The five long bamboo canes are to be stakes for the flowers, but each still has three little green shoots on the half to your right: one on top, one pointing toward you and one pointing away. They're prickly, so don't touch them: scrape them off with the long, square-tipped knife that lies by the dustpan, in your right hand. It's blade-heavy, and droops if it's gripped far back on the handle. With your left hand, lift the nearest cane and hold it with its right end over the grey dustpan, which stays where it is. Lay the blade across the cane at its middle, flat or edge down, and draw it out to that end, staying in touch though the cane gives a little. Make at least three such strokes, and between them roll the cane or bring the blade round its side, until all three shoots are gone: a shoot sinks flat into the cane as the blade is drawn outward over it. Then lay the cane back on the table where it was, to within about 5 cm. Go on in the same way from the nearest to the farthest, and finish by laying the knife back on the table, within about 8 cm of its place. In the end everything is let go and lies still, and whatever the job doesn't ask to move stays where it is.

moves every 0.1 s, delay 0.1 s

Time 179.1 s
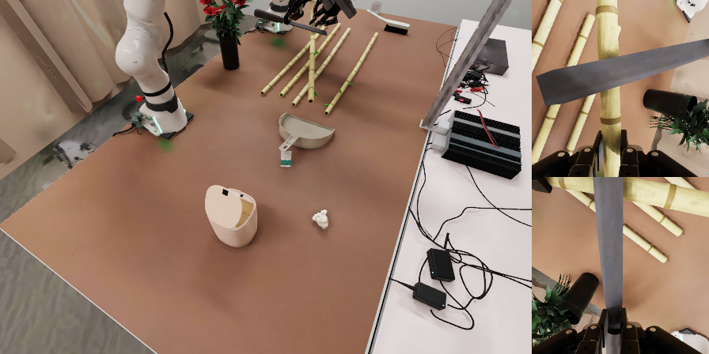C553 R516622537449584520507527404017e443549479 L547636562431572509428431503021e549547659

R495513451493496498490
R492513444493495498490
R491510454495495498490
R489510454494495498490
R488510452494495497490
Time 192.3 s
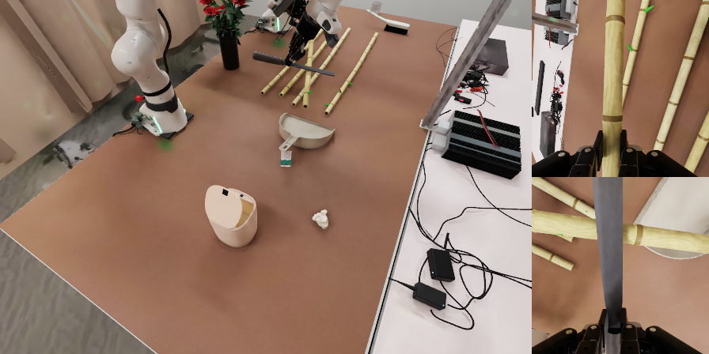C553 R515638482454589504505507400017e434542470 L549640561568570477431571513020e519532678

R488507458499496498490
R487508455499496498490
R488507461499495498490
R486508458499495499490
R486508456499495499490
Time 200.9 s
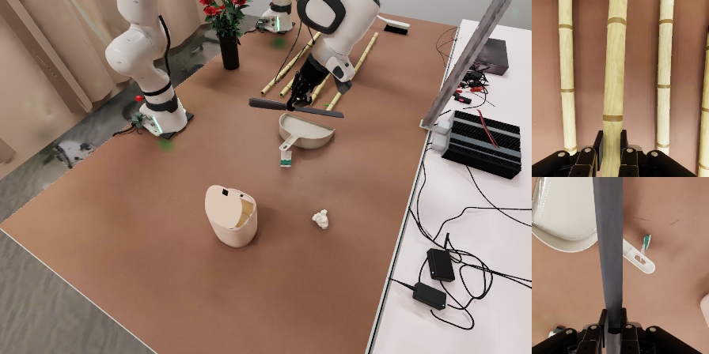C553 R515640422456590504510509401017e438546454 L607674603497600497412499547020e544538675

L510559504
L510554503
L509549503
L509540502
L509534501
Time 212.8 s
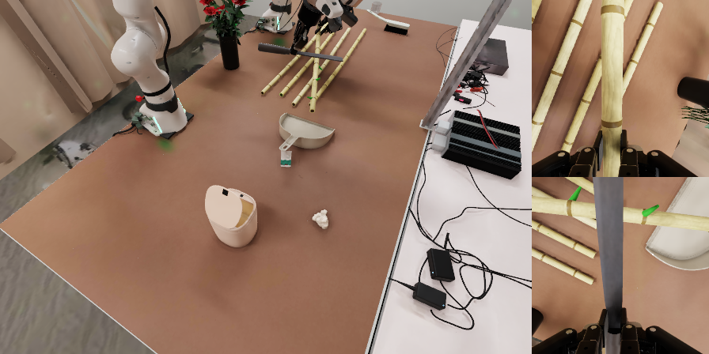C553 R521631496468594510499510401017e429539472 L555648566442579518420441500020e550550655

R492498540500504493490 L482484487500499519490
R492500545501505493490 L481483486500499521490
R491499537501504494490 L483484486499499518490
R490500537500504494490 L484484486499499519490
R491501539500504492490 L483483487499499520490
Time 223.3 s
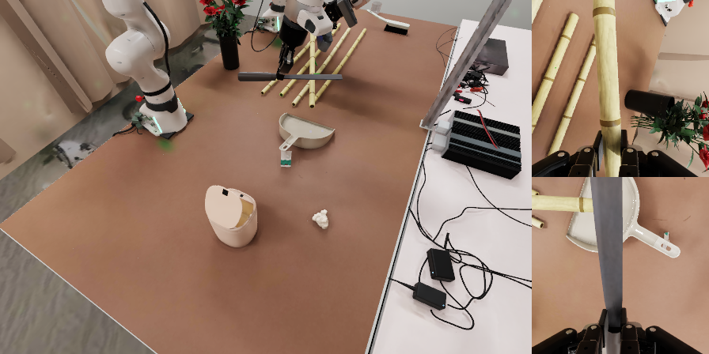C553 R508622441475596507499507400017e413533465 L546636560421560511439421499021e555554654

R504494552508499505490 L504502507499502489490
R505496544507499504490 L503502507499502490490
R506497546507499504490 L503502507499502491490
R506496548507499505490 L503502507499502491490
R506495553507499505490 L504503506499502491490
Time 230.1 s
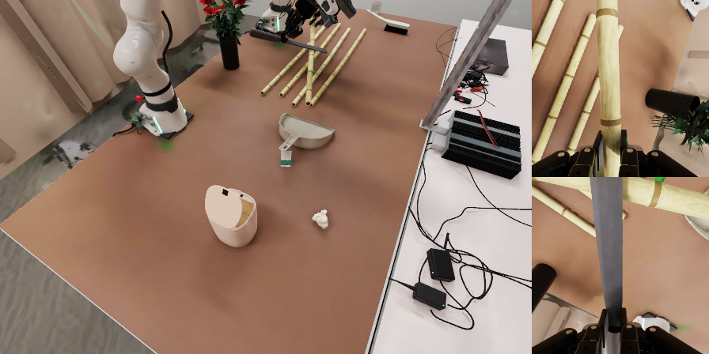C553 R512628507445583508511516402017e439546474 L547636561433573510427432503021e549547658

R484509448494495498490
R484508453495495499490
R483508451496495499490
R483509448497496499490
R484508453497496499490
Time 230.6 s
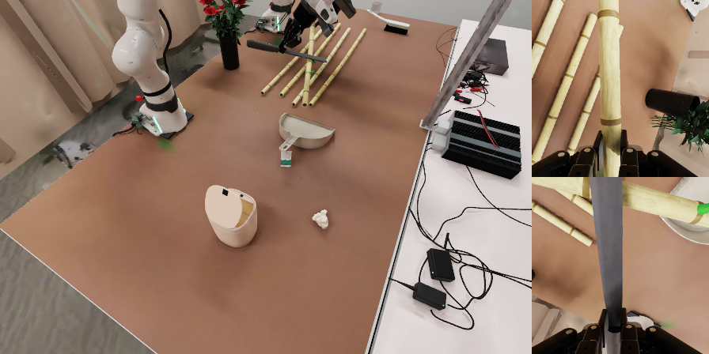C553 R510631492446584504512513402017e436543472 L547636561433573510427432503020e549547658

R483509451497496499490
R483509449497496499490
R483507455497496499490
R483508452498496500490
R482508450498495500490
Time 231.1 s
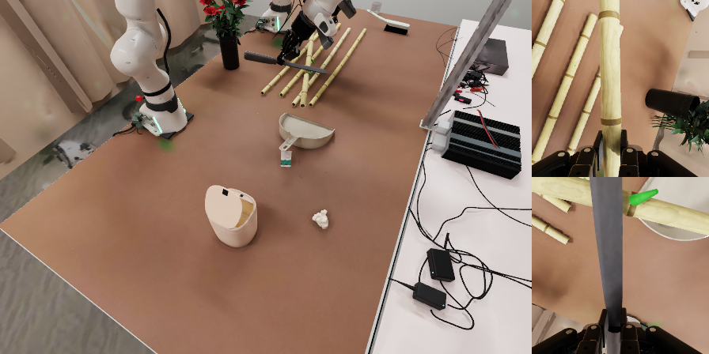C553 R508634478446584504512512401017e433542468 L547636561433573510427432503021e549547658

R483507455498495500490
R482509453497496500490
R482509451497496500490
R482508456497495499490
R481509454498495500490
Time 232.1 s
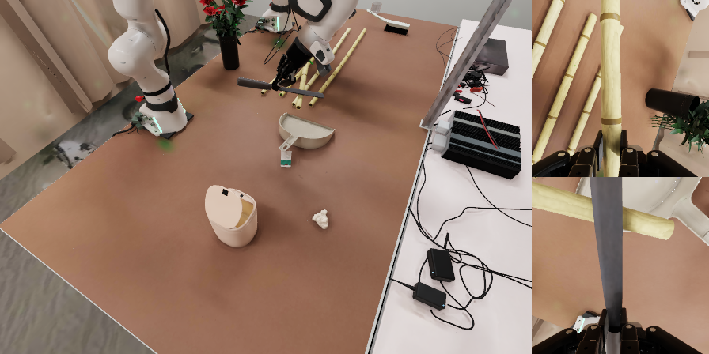C553 R503642449446584504511512401017e431541462 L547636562433573510427432503020e549547658

R481510456498495500490
R480511454498495501490
R481510459498495501490
R482510457498495501490
R483511454498495501490
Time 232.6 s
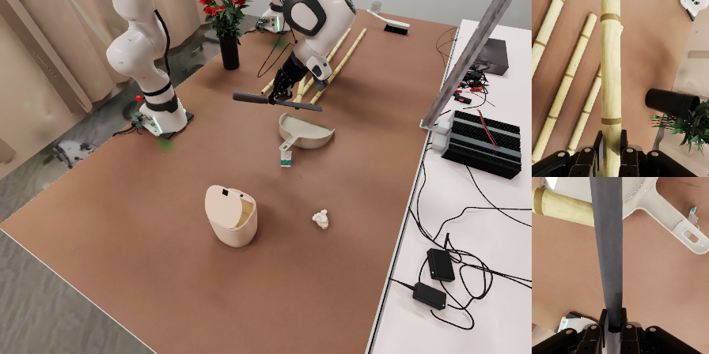C553 R499646435447585504511511401017e431541459 L547636562432573510427432503020e549547658

R483512454498495501490
R492503460499496502490 L500501500498501494490
R501494467500496502490 L500502500497501488490
R513482484500496501490 L500502500495501483490
R523472497500496502490 L497501501495501480490
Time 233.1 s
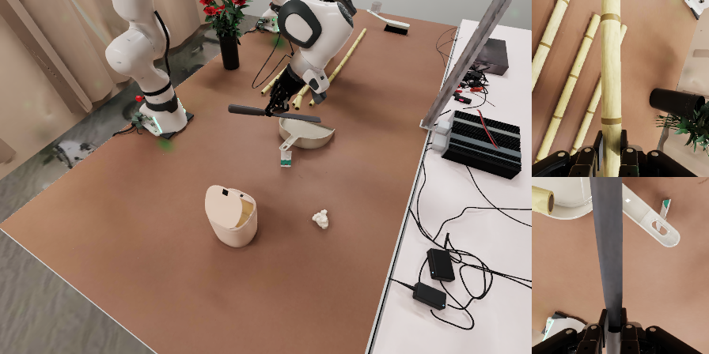C553 R499646424449586504511511401017e431542457 L548637560437577509423437505020e547546659

R524469506500496502490 L495500504495500480490
R526469514501497502490 L495501507496500480490
R526470519501498502490 L497502508496499479490
R524474520502500503490 L498503508496498481490
R522477525501501503490 L498503507496498480490
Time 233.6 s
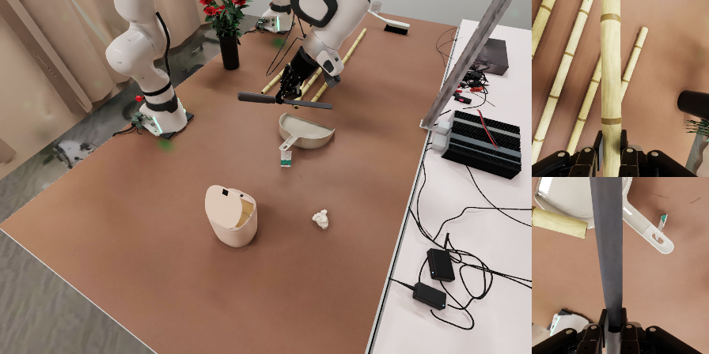C553 R508634429449586504513512402017e434543457 L548637560457590506411456512020e540541664

R521481530501501503490 L498503507496498480490
R518484531 L498503507496498481490
R514488536501501502490 L498502507495498481490
R510491540 L498502507495498480490
R507494537 L499501508495498481490
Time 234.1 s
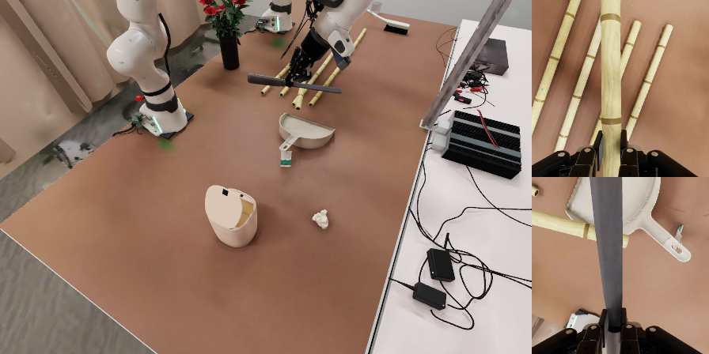C553 R515629443450586506512514402017e438545459 L548638559478598502404478515020e533537669

R504495539501501502490 L498501508494498481490
R504495541 L498500507494498480490
R503495538 L499500507494498481490
R502494540 L498500507494499481490
R503494541500501502490 L498499507493499481490
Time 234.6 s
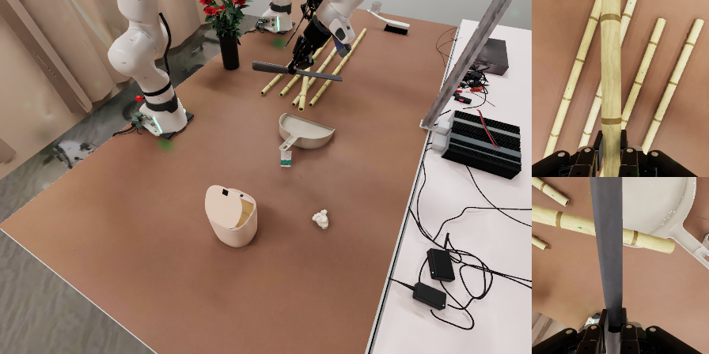C553 R517628459450586508511515402017e438545463 L549639560501600498401501517020e528534673

R502494539 L498499507493499482490
R503495540501501502490 L497499507493499482490
R503495541 L498499507493499482490
R503495537501501502490 L497498506493499483490
R504495539 L497498506493500483490
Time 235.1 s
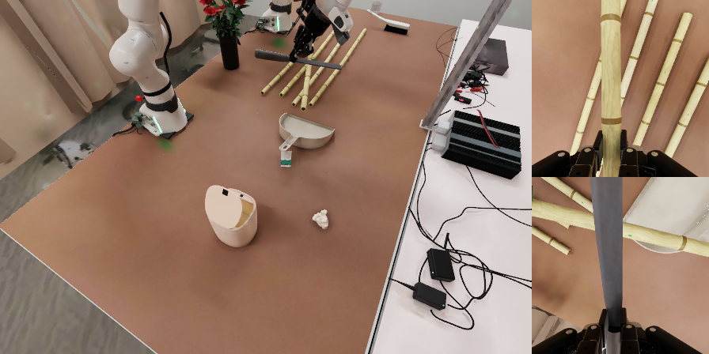C553 R519626475451586510510517402017e439545466 L549640560523597492405525518020e524533676

R505496541500501502490 L497498506492500482490
R505496538 L496498506492500483490
R505496540500501502490 L495498506492500483490
R505496542501501502490 L495498506492501483490
R505496539 L495498506493501484490
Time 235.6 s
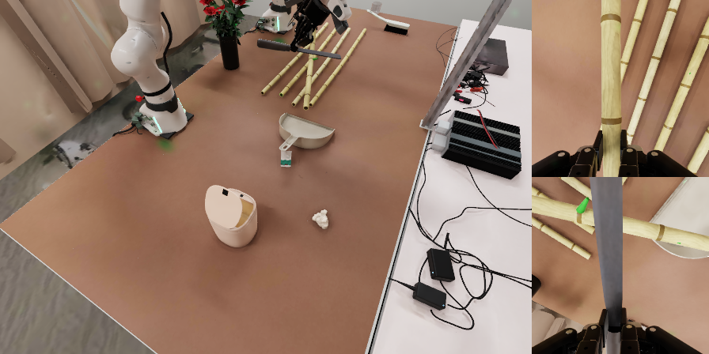C553 R521625492451586511509517402017e441547470 L550640559545588487413547517020e522533678

R505496540501501502490 L494498507493501484490
R506496541 L495498507493501483490
R506496538500502502490 L495498508494500484490
R506498540 L495499508494500486490
R505499542500501502490 L495500507495500488490
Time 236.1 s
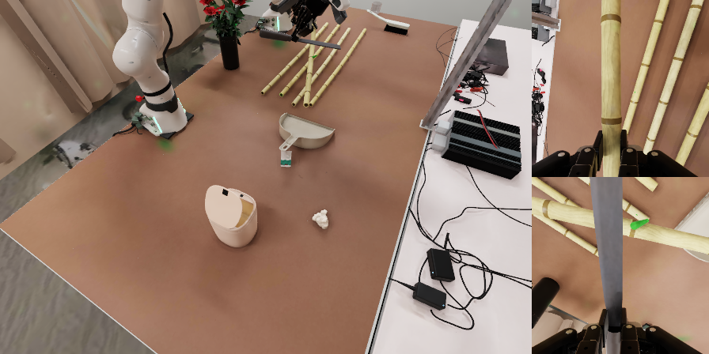C553 R523624508452587513507518402017e443549474 L550639560562576480425565516020e521533678

R505500539 L495501506495500490490
R504503541 L495502505497500494490
R504505542501501501490 L495503504497500497490
R504506539 L495503503
R505508537 L496504503
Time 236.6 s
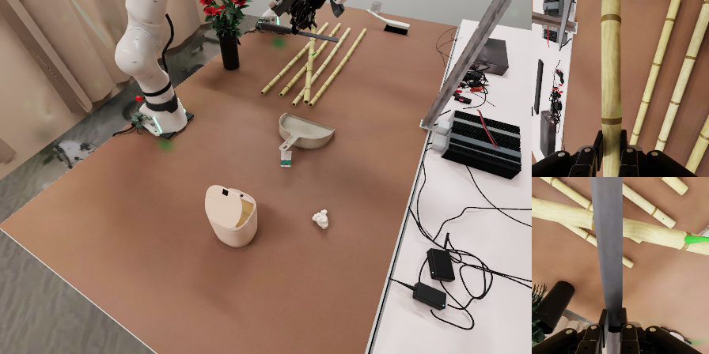C553 R523625524451586513507519402017e447552479 L550638560568570478431571514020e520533678

R505508533 L495504504
R505508530 L495504504
R505507525 L496502503
R505505521 L498500501
R505503517
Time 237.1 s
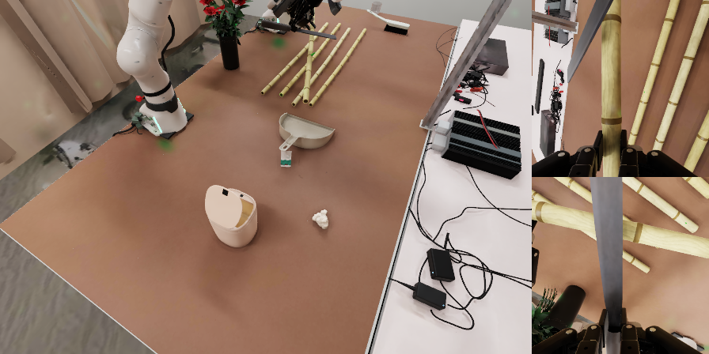C553 R523628535451586513507519402017e449555482 L549640561568570478431571513020e519533678

R504502514 L501498500
R504502512 L501498500
R503502511 L501498500
R503502511 L501498500
R503503512 L501498500
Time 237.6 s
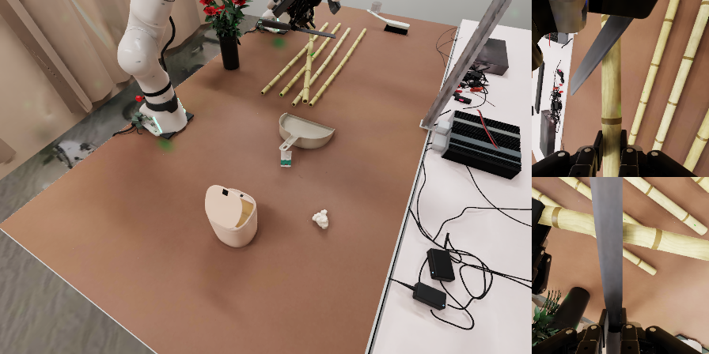C553 R524629539451586513507519402017e450557484 L549640561568570478431571513020e519533678

R503502510 L501498500
R503502507
R503501504
R504500502
R503500502
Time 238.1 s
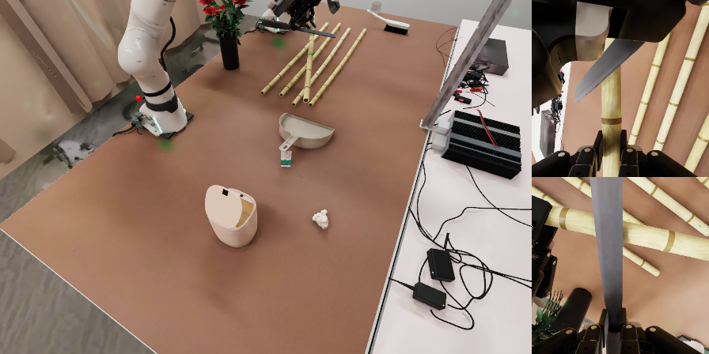C553 R524629541451586513507519402017e451558485 L549639561568570477431571512020e519533678

R503500502
R502500502
hold
hold
R500499497
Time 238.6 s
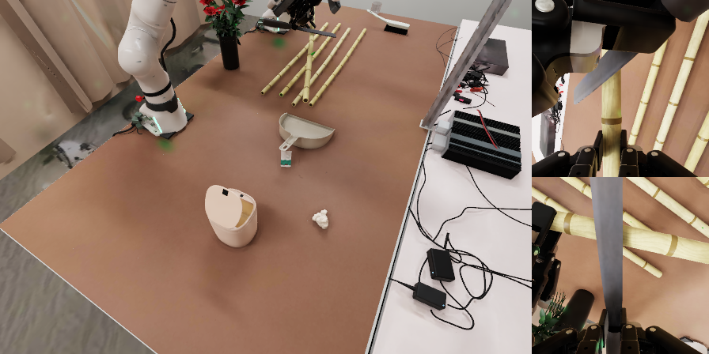C553 R525629542451586514506520402017e452559485 L549639561568570477431571512020e519533678

R499499496
R498499497
R498499498
hold
hold
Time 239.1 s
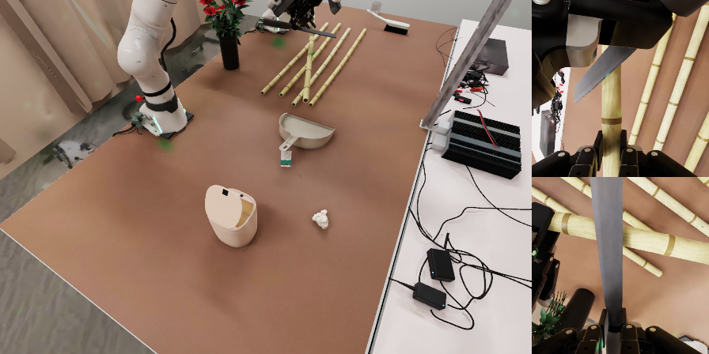C553 R525629542451586515506520402017e452559484 L549639561568570477431571512020e519533678

hold
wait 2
R497502497497500501490
R494504496495500502490
R493505486495500502490
R493506478495500501490
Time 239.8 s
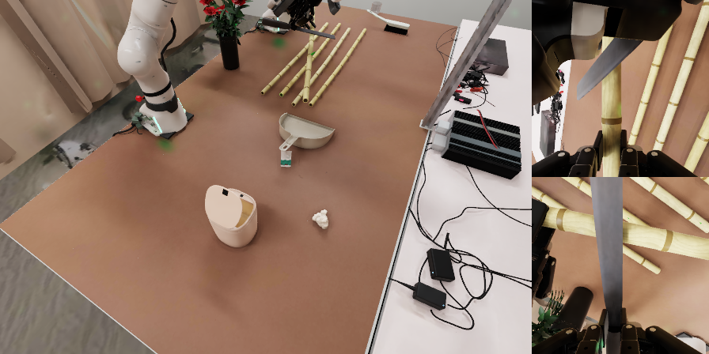C553 R523629540449585512505517402017e452559484 L549639561568570477431571512020e519533678

R493507466495499500490
R490507455495499500490
R489505459497499500490
R486504455497498500490
R485504452497497499490
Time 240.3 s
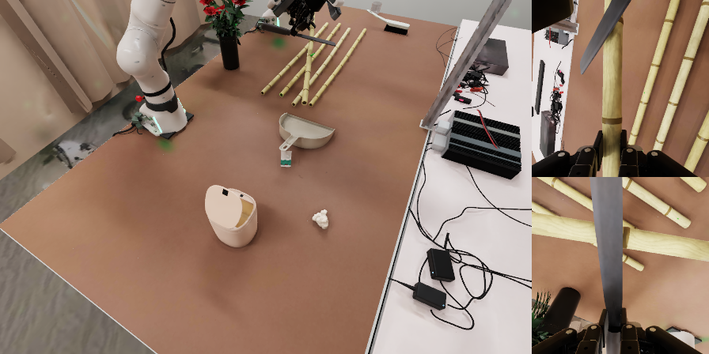C553 R523631529448585509504512401017e451557481 L549639561568570477431571513020e519533678

R486504461498497499490
R486505459498497498490
R486507456498497498490
R488507463498497498490
R487507459498497498490
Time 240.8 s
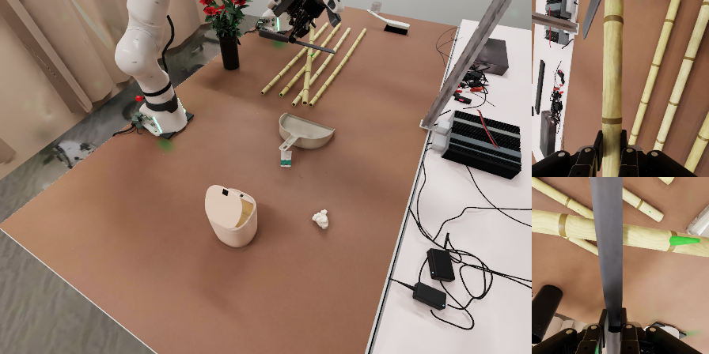C553 R520632515447585505505509401017e447553477 L549639561568570477431571513020e519532678

R487507455498497498490
R488506462498497497490
R487507459499497498490
R486507456499497498490
R487506462499497498490
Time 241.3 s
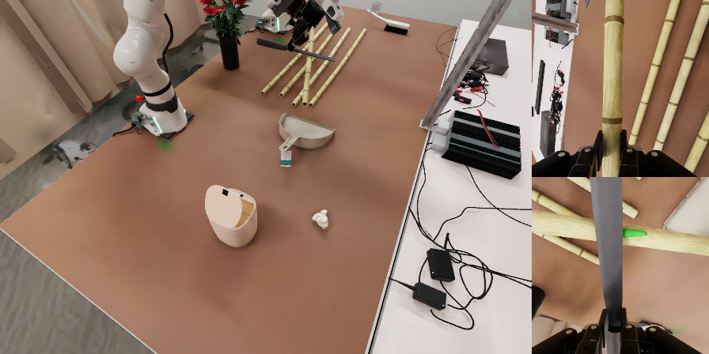C553 R518633502448585502506506400017e444549474 L549639561568570477431571513020e519532678

R486507458499497498490
R485508455500497498490
R487507463500497498490
R486507460500498498490
R485507457500498498490
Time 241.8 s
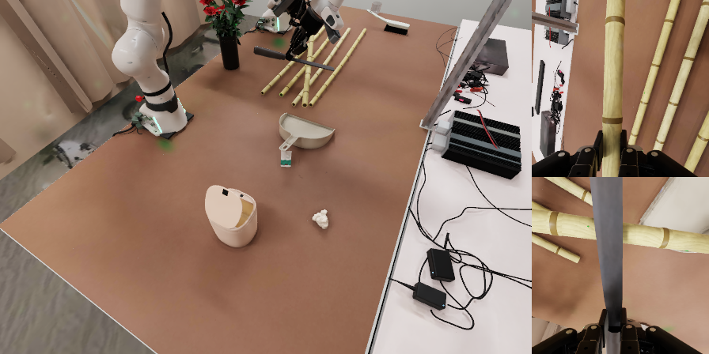C553 R516635490448585501506505400017e441547471 L549639561568570477431571513020e519532678

R486506464501497498490
R485506460501497498490
R485507456501497498490
R486506463500497498490
R486507460501497498490
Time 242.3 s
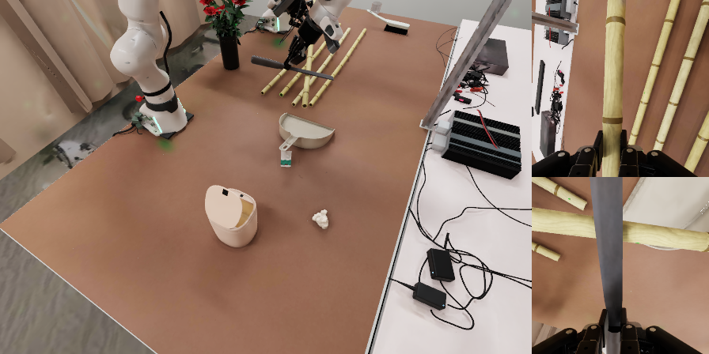C553 R514637475448585501506505400017e438545468 L549639561568570477431571513020e519532678

R485508458501497498490
R486507465500497498490
R485507461500498498490
R484508458500497498490
R485507465501497498490
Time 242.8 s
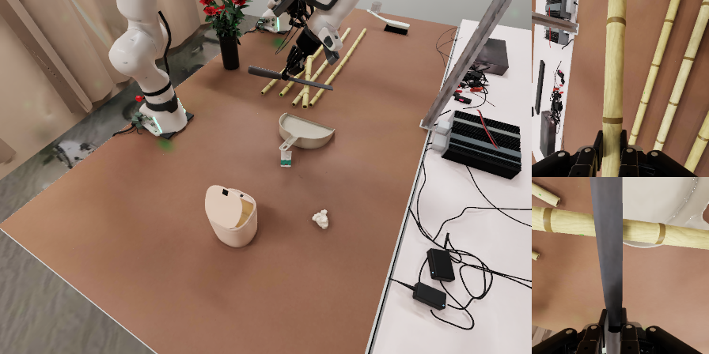C553 R512640462448585501506505400017e436544465 L549639561568570477431571513020e519532678

R484508461501497498490
R484509458501497498490
R485507465501497498490
R484508462501497498490
R483508459500497498490
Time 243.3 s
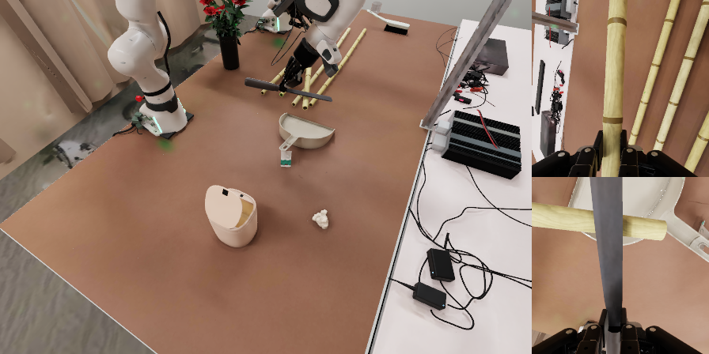C553 R509642450448586502505505400017e435543462 L549639561568570477431571513020e519532678

R484507466500497498490
R484508463500497499490
R483508460501497499490
R485507463501497499490
R486507459501497498490
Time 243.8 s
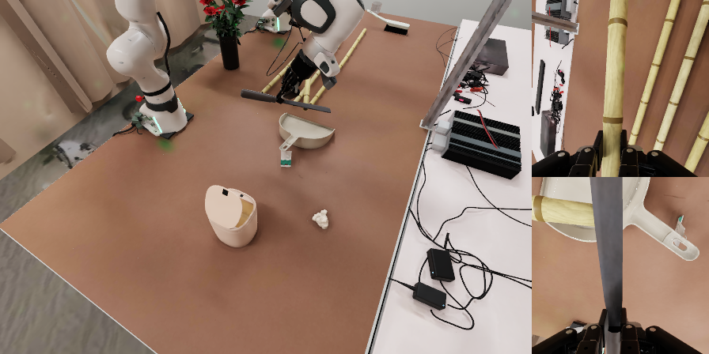C553 R506645436448586502505505400017e435543459 L549639561568570477431572513020e519532678

R488508456501497498490
R489507459501497499490
R508496470502496499490
R528485480504496499490
R538480489504495499490
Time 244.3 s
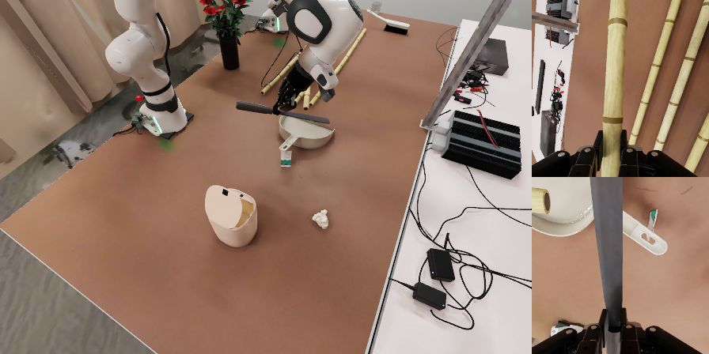C553 R505645424450586502506506400017e435544455 L549639561568570477431572513020e519532678

R539479493504496500490
R528489496504496500490
R517497498503497501490
R508502499503497501490
R503503500503498501490
